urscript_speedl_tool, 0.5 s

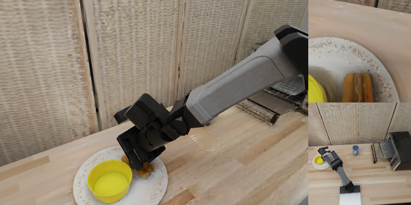R -32 468 435, -47 76 45, 68 -1 73, 54. Camera 497, 1 52 86, 100 -2 0

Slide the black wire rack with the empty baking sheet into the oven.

speedl(in_tool([0.021, 0.021, -0.099, -0.06, -0.18, -0.06]), a=5)
rq_move(71)
